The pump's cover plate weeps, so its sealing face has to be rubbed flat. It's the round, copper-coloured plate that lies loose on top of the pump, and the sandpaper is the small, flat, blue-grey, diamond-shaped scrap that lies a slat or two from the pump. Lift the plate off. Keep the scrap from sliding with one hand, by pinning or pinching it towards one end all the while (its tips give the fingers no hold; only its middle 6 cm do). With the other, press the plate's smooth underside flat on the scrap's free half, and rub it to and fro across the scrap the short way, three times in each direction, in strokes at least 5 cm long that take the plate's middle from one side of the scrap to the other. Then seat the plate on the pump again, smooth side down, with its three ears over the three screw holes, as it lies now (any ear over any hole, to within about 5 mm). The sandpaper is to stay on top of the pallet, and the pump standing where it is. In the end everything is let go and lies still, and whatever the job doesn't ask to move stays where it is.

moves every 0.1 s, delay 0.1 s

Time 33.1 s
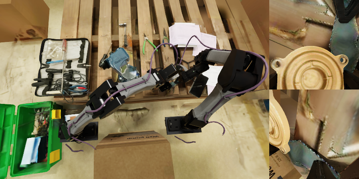C576 R576681304440575472568566532000 L555676307542587525548502412069

R500496498500499497500 L506429501503505487490
R500493499500499497500 L499427498503507488490
R500490499500499497500 L493418497502509488490
R500490499500499497500 L501422498503508486490
R500490499500499497500 L509429498503508484490
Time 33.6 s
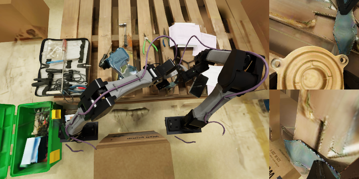C576 R576681304441576472569565532000 L549666308540588525546504411069

R501478499500499497500 L502431494502515486490
R503465500501499496500 L490428490500523487490
R513450505501500495522 L481421491500528487490
R511454505501501497522 L490425493501523486490
R516448507500501497516 L491426490502525485490
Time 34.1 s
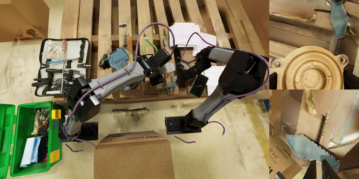C576 R579676306446580473571560536013 L540654309544588517533502406069

R521451502498501498540 L495436485501526486490
R527449505498501498540 L495437483500528486490
R529451505499500498526 L495432486501527485490
R517462497497499500507 L501432491503520483490
R516466496495499501526 L496431490503522483490
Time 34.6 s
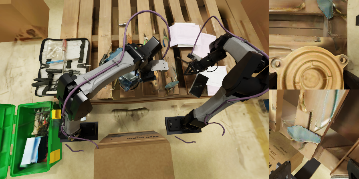C576 R590662314451585479576553537064 L531648308545589503510498401069

R518468497494499502523 L489432486502526484490
R517472499495499502512 L493434487502523484490
R509478494496500502500 L486435488502525484490
R498484487495499503500 L480439485501527485490
R494486488495499504500 L486444483500524485490
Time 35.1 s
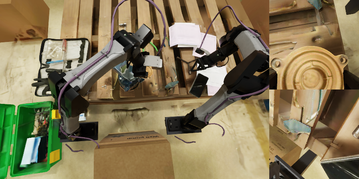C576 R598656317453585478577552537088 L523640308547588492487498401069

R494487490496499503500 L474452486499521488490
R494488491496500503500 L465461488498521491490
R495488492497500503500 L470461486498522489490
R495489494498500503500 L478467484499519487490
R496490495498500502500 L485478483498515487490
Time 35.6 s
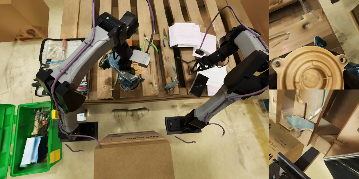C576 R597655316452584476576554537088 L508632308544588482465498406069

R496491495498501502500 L489484482497511488490
R495492494497501502500 L493477485499508486490
R495492493497501503500 L493478486499506489490
R495492493497501503500 L496478488500505490490
R495492493497501503500 L501481490500503491490
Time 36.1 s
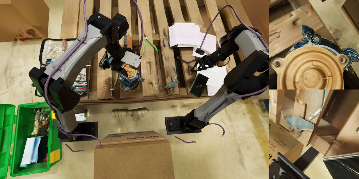C576 R597655316452585476576553538088 L501634306546585474455497411069

R495493492497500502500 L503483490500502492490
R496493492497500502500 L504486490499501493490
R497493492496500502500 L504489490498501493490
R496494492496500502500 L504492490498501494490
R497494491496500502500 L504492490498501495490
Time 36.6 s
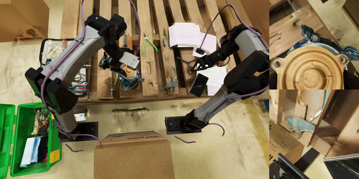C576 R597655317452585477576553538088 L501634306548584475454500411069

R496495491496500502500 L504491490497501496490
R496495491496500502500 L503491491497500496490
R496496490495500502500 L503491491497500496490
R497496490495500502500 L504491491497500496490
R497497490495500502500 L504491491497501497490
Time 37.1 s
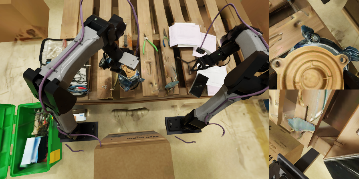C576 R597654317452585478576553538088 L501635306549584476454501411069

R497497490495500502500 L503491491497500497490
R496497490495500502500 L502491492497500497490
R496497491495500502500 L502492493497500497490
R496497491495500502500 L503492494498500497490
R496497491495500502500 L503492497
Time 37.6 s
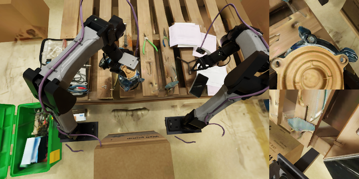C576 R597654317452585478576553538088 L500635304549583473454499411069

R496497491495500502500 L505491500501500496490
R496497491495500502500 L505491501502500496490
R496496491495500502500 L505491501502500497490
R496496491495500501500 L504492502502500497490
R497496491495500501500 L503492502503500498490
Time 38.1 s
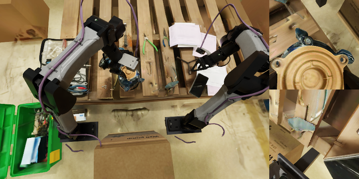C576 R597654317452585478576553538088 L501634303550582471454497411069

R496496491495500501500 L503493503503500498490
R497496492495500501500 L502495503503500498490
R497496492495500501500 L502497504
R497496492495500501500 L502499504
R497496492495500501500 L501500503
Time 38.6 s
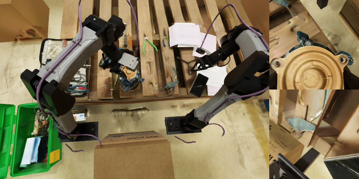C576 R597654316452585478576553538088 L501633303551581473454499411069

R497496492495500501500 L501500503
R497496492495500501500 L500501502
R497496492495500501500
R498496492496500502500
R498496491496500502500
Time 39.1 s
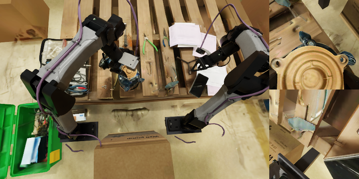C576 R597654316452585478576553538088 L501632304552581474454501411069

R497496492496500502500
R497496492496500502500 L500504500498500499490
R497496492496500502500 L500507501497500498490
R497496492496500502500 L501507500496500498490
R496496492496500502500 L501511499497501498490
R496496492496500502500 L499515499497500500490
R497496492496500502500 L498518499497500500490
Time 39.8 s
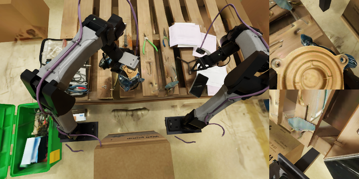C576 R597654316452585478576553538088 L503632304554580473453502412069

R497496492496500502500 L497514500
R496496492496500502500 L496510501
R496496492496500502500 L496508502500500503490
R496496492496500502500 L495508501501500506490
R496496492496500502500 L495508500501501506490
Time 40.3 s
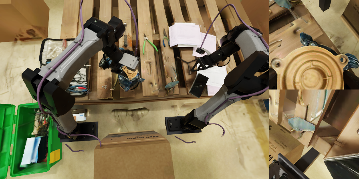C576 R597654316452585478576553538089 L502634304554580473454501411069

R497496492496500502500 L494508501501500505490
R497496492496500502500 L494508501500500505490
R496496492496500502500 L494508501500500505490
R496496492496500502500 L495507501500500505490
R497496492496500502500 L495507501500500505490
R497496492496500502500 L495507501500500504490
R496496492496500502500 L496507500500500504490
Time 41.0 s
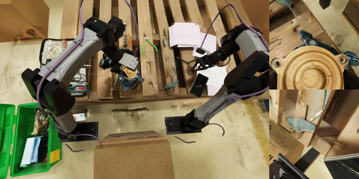C576 R597654316452585478576553538089 L502635305553581474454501411069

R496496492496500502500 L497507500499500503490
R497496492496500502500 L496507500499500503490
R497496492496500501500 L497507500499500503490
R497496492496500501500 L497507500
R497496492496500501500 L497506500
R497496492496500501500 L497506500
R497495493496500501500 L498506500
R497495493496500501500 L498506500
R497495493496500501500 L498506500
R497495493496500501500 L498506500
R497495493496500501500 L498505499
R497495493496500501500 L498505499
R497495493496500501500 L498505499
R497495493496500502500 L498505499
R498495493496500502500 L499505499
R497495493496500502500 L499505499
R497495493496500502500 L498505500
R497495492496500502500 L498505500
R497496492496500502500 L498505500
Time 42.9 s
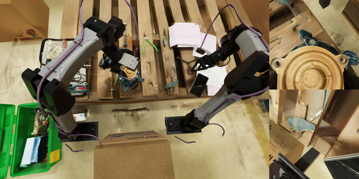C576 R597654316452585478576553538089 L501635305552581474454501411069

R496496492496500502500 L499505499
R496496492496500502500 L499505499
R496496492496500502500 L497505499
R496496492496500502500 L496504499
R496496492496500502500 L495505498
R496496492496500502500 L495506497
R497496492496500502500 L496506496
R497496492496500502500 L496506496
R496496492496500502500 L496506496
R496496492496500502500 L496506496
R496496492496500502500 L496506496
R497496492496500502500 L496506497
R496496492495500502500 L496506496
R496496492496500502500 L496506496
R496496492496500502500 L496506496
R497496492496500502500 L496506496
R496496492496500502500 L496506496
R496496492496500502500 L495506497
R496496492496500502500 L496506496
R497496492496500502500 L495505497
R496496492496500502500 L494503497
R496496492496500502500 L494503497
R496496492496500502500 L494503497
R497496492496500502500 L494504497
R497496492496500502500 L495504497
R496496492496500502500 L496506498
R496496492496500502500 L496507498
R496496492496500502500 L496507498
R496496492496500502500 L496507498
R497496492496500502500 L496507498
R497496492496500502500 L496507498
R497496492496500502500 L496507498
R497496492496500502500 L496507498
R497496492496500502500 L496507498
R497496492496500502500 L496507498
R497496492496500502500 L496507498
R497496492496500502500 L496507498
R497496492496500502500 L496507498
R497496492496500501500 L496507498
R497496493496500501500 L496507498
R497496493496500501500 L496504498
R497496493496500501500 L496500498
R497496493496500501500 L496498498
R497496493496500501500 L497495498
R497496493496500501500 L497495498
R497496493496500501500 L497495498
R497496493496500501500 L497495498
R497496493496500501500 L498495498
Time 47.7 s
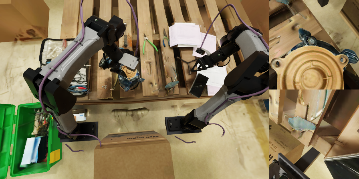C576 R597654316452585477576553538089 L501635305550582473452500412069

R497496493496500501500 L498495498
R497496493496500501500 L498495498
R497496493496500502500 L498496498
R498496493496500501500 L499496498
R498496493496500501500 L502494500
R497496493496500502500 L502494500
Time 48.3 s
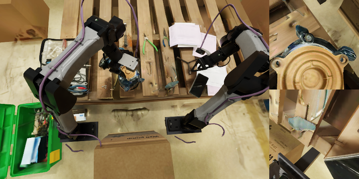C576 R597654316452585477576553538089 L500635304548583473452498412069

R497496493496500502500 L502494500
R497496493496500502500 L502494500
R497496493496500502500 L502494500
R497496493496500502500 L502496501500500498521
R497496493496500502500 L502497501500500498521
R497496492495500502500 L502491502501500498516
R497497492495500502500 L505486503502501497500
R496497491495500502500 L502472505505501496500
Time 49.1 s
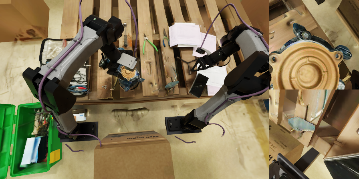C576 R597654317452585478576553538089 L498635304548583471454495411089

R496497491495500502500 L497461507507500495500
R496497491495500502500 L485461510509498494500
R496497491495500502500 L475464510511497493500
R496497491495500502500 L481473506510499493500
R496497491495500502500 L492478502509502494500
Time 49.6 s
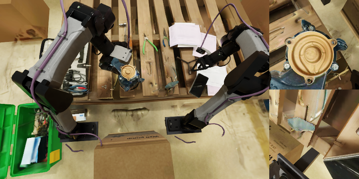C576 R597654317452585478576553538089 L492624308551583478461500408089

R496497491495500502500 L504486498507505495500
R497497491495500502500 L509492498506505496500
R496497491495500502500 L510492499506505495500
R496497491495500502500 L510493500506505495500
R496497491495500502500 L509493500506504496500
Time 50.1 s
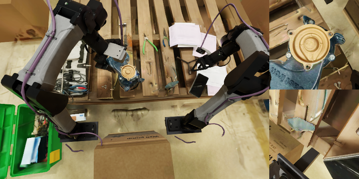C576 R597654317452585478576553538089 L489621308552583481461503408089

R497497491495500502500 L507493501505502496500
R497497491495500502500 L505494500503501497500
R496497491495500502500 L502496500
R496497491495500502500
R496497491495500502500
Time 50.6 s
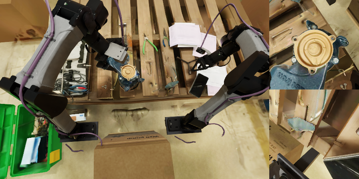C576 R597654317452585478576553538089 L491619308555582484458510410089

R497497491495500502500
R497497491495500502500
R496497491495500502500
R496497491495500502500
R496497491495500502500
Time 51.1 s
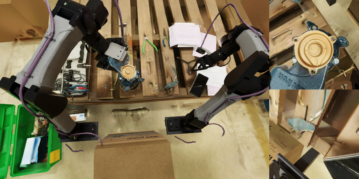C576 R597654317452585478576553538089 L491619308555582484458510410089

R497497491495500502500
R497497491495500502500
R496497491495500502500
R496496491495500502500
R496496491495500502500
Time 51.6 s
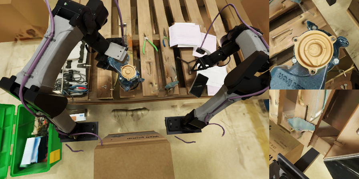C576 R597654317452585478576553538089 L491619308555582484458510410089

R497496492496500502500
R497495492496500502500
